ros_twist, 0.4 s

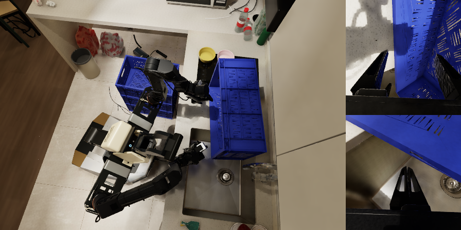R 363 166 -9, 57 71 -41, 78 -63 0, 0. L 267 395 117, 57 25 -78, 74 27 62, 69. Camera 272 -140 1181, -14 33 -93, 93 38 0

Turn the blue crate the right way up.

right_twist: {linear: {x: 0.003, y: -0.001, z: -0.003}, angular: {x: 0.01, y: -0.01, z: 0.00}}
right_gripper: {position: 0.000}
left_twist: {linear: {x: -0.003, y: 0.006, z: -0.001}, angular: {x: 0.02, y: 0.02, z: 0.00}}
left_gripper: {position: 0.070}
